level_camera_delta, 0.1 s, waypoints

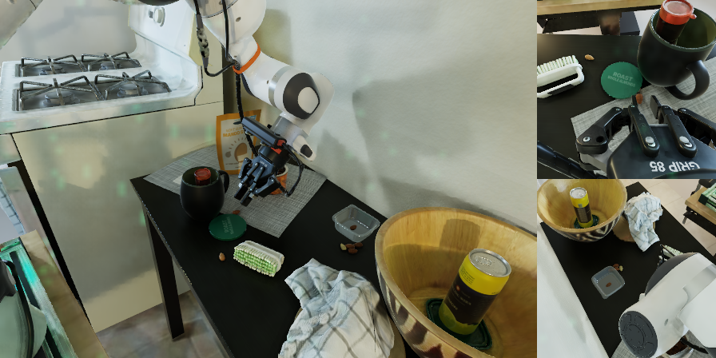R -43 460 633, -55 74 -39, -57 1 82, 29. Camera 502, 2 54 84, 100 -5 0

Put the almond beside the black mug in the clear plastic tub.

R493514494501487507499
